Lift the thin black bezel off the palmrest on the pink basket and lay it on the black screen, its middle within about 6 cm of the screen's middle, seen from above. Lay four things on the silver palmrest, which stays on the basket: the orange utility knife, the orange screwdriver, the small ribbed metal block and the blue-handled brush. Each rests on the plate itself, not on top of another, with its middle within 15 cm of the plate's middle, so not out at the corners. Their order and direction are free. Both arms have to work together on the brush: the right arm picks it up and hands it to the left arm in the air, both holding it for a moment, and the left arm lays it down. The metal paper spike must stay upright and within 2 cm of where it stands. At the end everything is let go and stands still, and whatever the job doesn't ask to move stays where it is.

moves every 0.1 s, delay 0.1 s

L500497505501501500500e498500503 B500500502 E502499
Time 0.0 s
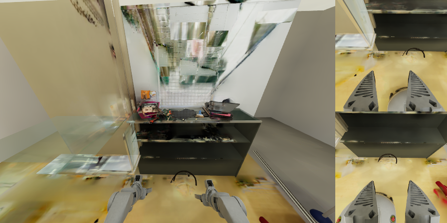C524 R566721345501588547600499500119e555612230 L450715353501585552600500499119e439612233 E500524

L502487518503503499500e491499510
L504472538505507498500e481497521
L506456556508510497500e471494532
L505441566509513497500e463489540
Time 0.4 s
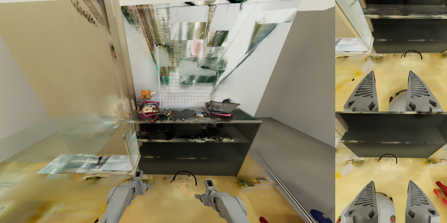C524 R566721345501588547600499500119e555612230 L453706364508582556600497491119e432610240 E500524

L504428570510516498500e456482546
L502416569510518499500e451473551
L499408563510519501500e448462552
L494402553509519502500e447452550
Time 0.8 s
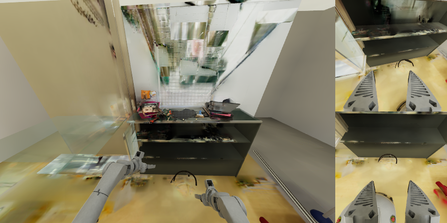C524 R566721345501588547600499500119e555612230 L457676389526574562594495466119e416600257 E500524

L489399541507519503500e449442546
L482399528504518505500e452433539
L476401515502515506500e456426530
L470405503501512506500e460422518
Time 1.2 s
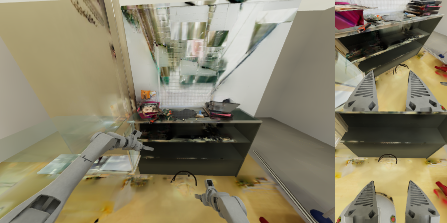C524 R566721345501588547600499500119e555612230 L455639399540572557582499443119e397577271 E500524

L466411492500510506500e466422506
L463417484498507506500e473426496
L463424478498504505500e479432489
L467432475498502503500e484440482
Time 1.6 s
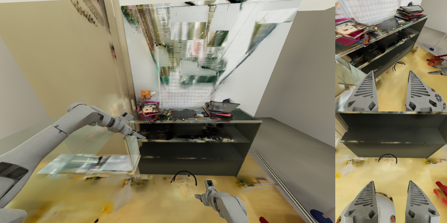C524 R566721345501588547600499500119e555612230 L444608392542576549575501434119e386550273 E500524

L471445473497501502500e489449480
L476455475497500502500e493460482
L482465481e496471484
L490478488e498483490
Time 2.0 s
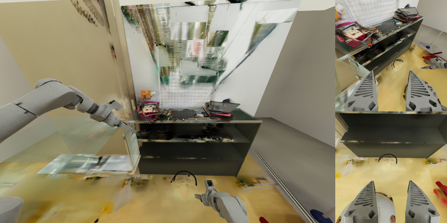C524 R566721345501588547600499500119e555612230 L435590382541579546574500433119e383534267 E500524

L496492494e499492496
L500498497
hold
hold
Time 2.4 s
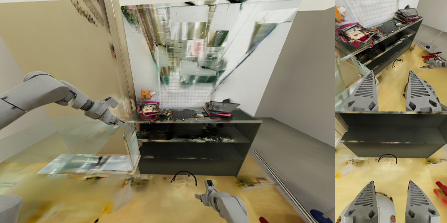C524 R566721345501588547600499500119e556612230 L434588381541579546574501433119e382531264 E500524

hold
R502499503e502501502
R506493511501499501500e510502505
R513484523503497502500e520504510
R521473537505495502500e531504516
R527462547506494502500e540503522
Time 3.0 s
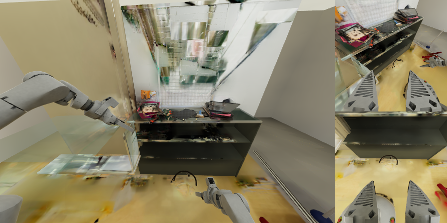C524 R569716351497587550600502503119e563612234 L434588381541579546574500433119e382530264 E500524

R531449555508492502500e549500527
R534436560509490502500e556496531
R535425560508489501500e561489536
R534413558508489501500e564481539
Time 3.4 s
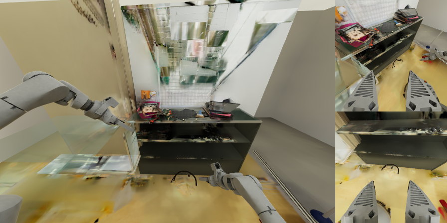C524 R579694371485581556598506517119e582610244 L434588380541579546574500433119e382530264 E500524

R531402553509488500500e565472538
R528395544508487499500e564463537
R523391534506486499500e562455535
R518389523505486498500e558447532
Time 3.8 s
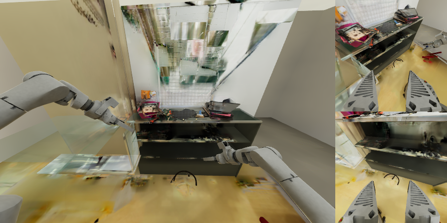C524 R587656387472575559593507535119e606597257 L434588380541579546574500433119e382530264 E500524

R514391512505487497500e552442525
R509397501504488497500e546439518
R506406492502489496500e539438513
R503415485501490496500e531439509
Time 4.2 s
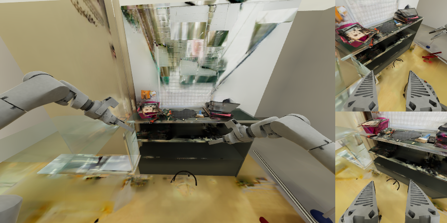C524 R588617387463574556586504552119e624576265 L434588380541579546574500433119e382530264 E500524

R501425481500492496500e524444504
R499438479500494496500e518451501
R499450481500495497500e513459498
R499465485499496498500e508469498
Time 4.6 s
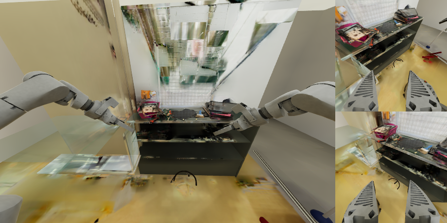C524 R587593378460576551580501560119e632558266 L434588380541579546574500433119e382530264 E500524

R500479491e505481500
R500489497e502491500
R500495499
hold
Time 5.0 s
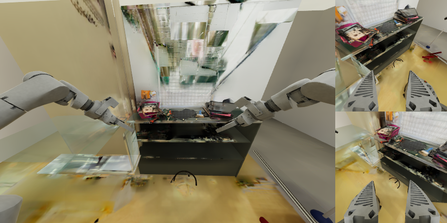C524 R587588376460577550579501561119e634552265 L434588380541579546574500433119e382530265 E500524

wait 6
B505499499
B510499499
B515498499
B519498499
B521497499
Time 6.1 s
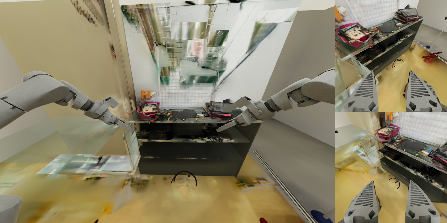C524 R587588377460576551579501561119e634552266 L434588382541579546574500433119e382530265 E500524

B522496499
B522496499
B522496499
B522496499
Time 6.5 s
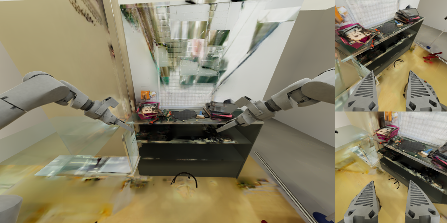C524 R585587376460576551579501561119e632551265 L432587381541579546574500433119e380529265 E500524

B522496499
B522495499
B522495499
B522495498
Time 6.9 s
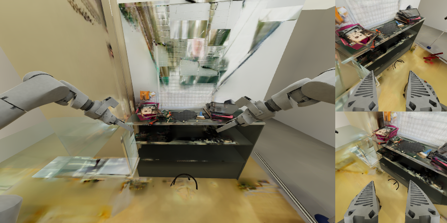C524 R585583380460576551579501561119e632547269 L432583385541579546574500433119e380525269 E500524

B522495498
B522496498
B522496499
B522496499
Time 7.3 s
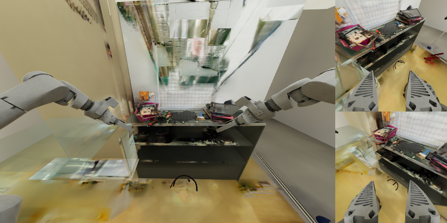C524 R586589378460576551579501561119e632553267 L433589384541579546574500432119e380532268 E500524

B522496499
B522495499
B522495498
B522495498
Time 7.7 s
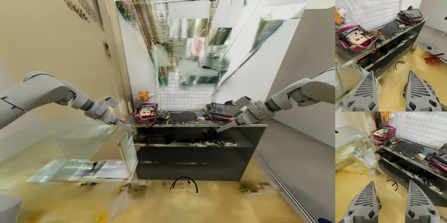C524 R587589376460576551579501561119e634553265 L434589381541579546574500432119e382532265 E500524

B523495498
B523496499
B523496499
B522496499
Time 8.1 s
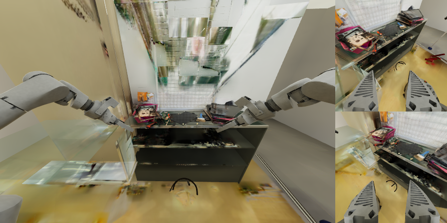C525 R585587378460576551580501560119e631551267 L432587384542579545573500432119e379529269 E500524

B522496499
B522495499
B522495498
B522495498
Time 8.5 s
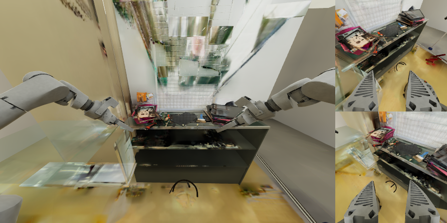C524 R584586380460576551579501561119e631551269 L432587386541579546574500433119e379529270 E500524

B522495498
B522496498
B522496499
B523496499
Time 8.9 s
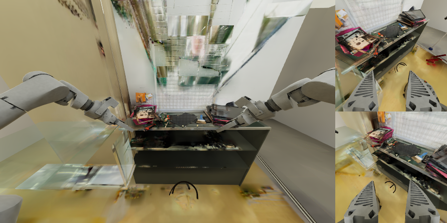C525 R584589377460576551579501561119e631553266 L431589383541579546574500432119e379532267 E500524

B523496499
B523495499
B522495499
B522495498
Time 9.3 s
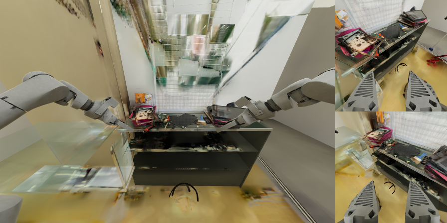C525 R586590377460576551579501561119e633554266 L434590382541579546574500433119e381533266 E500524

B522495498
B522496499
B522496499
B522496499
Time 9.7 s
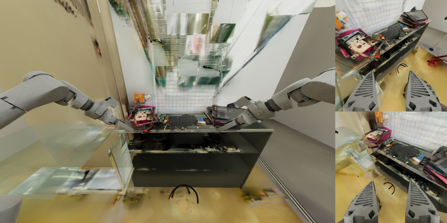C524 R584592380461576551580501560119e630556268 L432592387542579545573500432119e378535271 E500524

B522496498
B522495498
B523495499
B523495499
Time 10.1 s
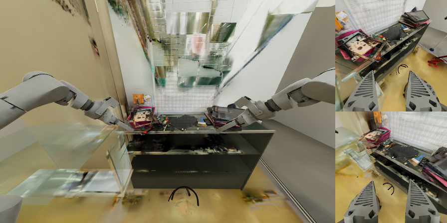C524 R584586378461576551580501560119e630550267 L432586385542579545573500432119e379529270 E500524

B523495498
B523496498
B522496499
B522496499
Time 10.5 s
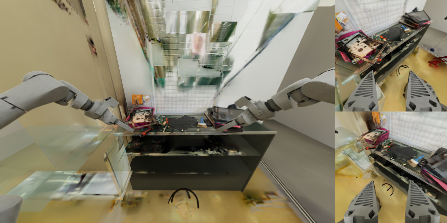C525 R585586377460576551579501561119e632550266 L433586383541579546574500432119e380529267 E500524

B522496499
B522495498
B522495498
B522495499
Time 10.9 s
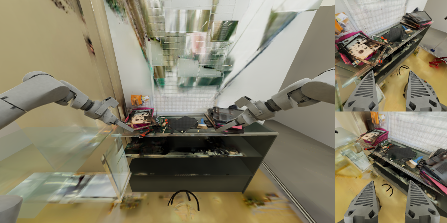C524 R585594376461576551580501560119e630558265 L433594383542579545573500432119e379536268 E500524

B522496499
B522496499
B522496498
B523496498
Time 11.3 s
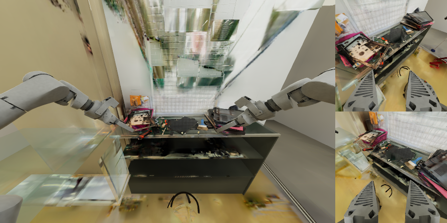C524 R589586376461576551580501560119e635551265 L437587383542579545573500432119e383529267 E500524

B523495499
B523495499
B523495499
B522495498
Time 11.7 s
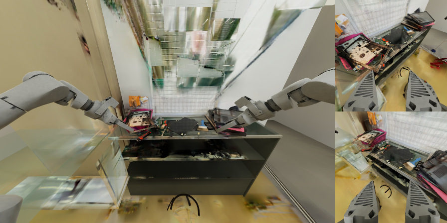C525 R585589379460576551579501561119e631553268 L432589385541579546574500432119e379531269 E500524

B522496498
B522496498
B522496499
B522496499
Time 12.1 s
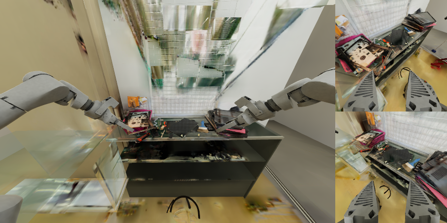C524 R585591380460576551579501561119e633555270 L433591385541579546574500433119e381534269 E500524

B522495499
B522495499
B522495498
B522496498
